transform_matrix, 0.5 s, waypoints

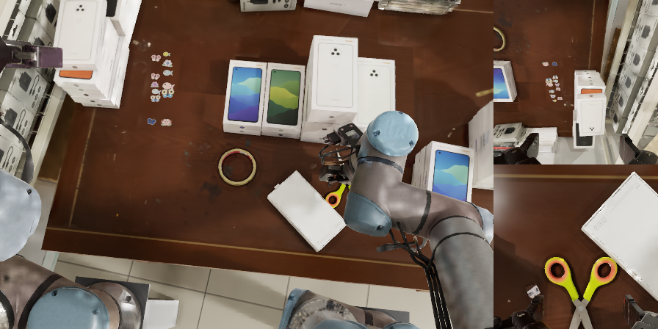R 340 -219 43, -1 1 -100, 0 100 1, 88. L 379 344 433, 50 2 -87, 0 100 2, 88. Camera 63 -15 1015, 29 3 -96, 10 -99 0
right matrix: -1.000 0.002 -0.006 0.340 0.002 1.000 0.007 -0.219 0.006 0.007 -1.000 0.043; gripper: 0.088
left matrix: -0.867 -0.002 0.498 0.379 0.008 1.000 0.018 0.344 -0.498 0.019 -0.867 0.433; gripper: 0.088

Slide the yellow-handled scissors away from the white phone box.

right matrix: -1.000 0.002 -0.006 0.341 0.002 1.000 0.007 -0.219 0.006 0.007 -1.000 0.041; gripper: 0.086
